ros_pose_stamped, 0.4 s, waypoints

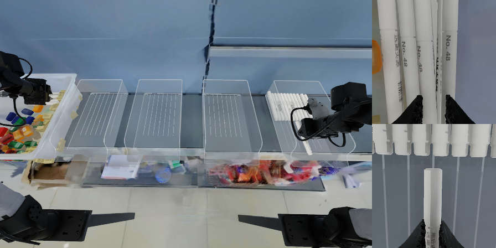R 312 -451 20, 24 0 -97, -1 -100 0, 12. L 475 607 36, 45 27 -85, 88 1 47, 22. Camera 46 -13 560, 49 2 -87, 2 -100 -1
right_pose: {position: {x: 0.3125, y: -0.4511, z: 0.0201}, orientation: {x: 0.992, y: -0.003, z: 0.122, w: 0.001}}
right_gripper: {position: 0.0123}
left_pose: {position: {x: 0.4752, y: 0.6071, z: 0.0365}, orientation: {x: 0.655, y: 0.706, z: 0.261, w: 0.077}}
left_gripper: {position: 0.0220}

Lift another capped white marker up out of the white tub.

right_pose: {position: {x: 0.3123, y: -0.4511, z: 0.0199}, orientation: {x: 0.992, y: -0.004, z: 0.122, w: 0.001}}
right_gripper: {position: 0.0000}
left_pose: {position: {x: 0.4714, y: 0.6051, z: 0.0326}, orientation: {x: 0.656, y: 0.707, z: 0.253, w: 0.076}}
left_gripper: {position: 0.0210}
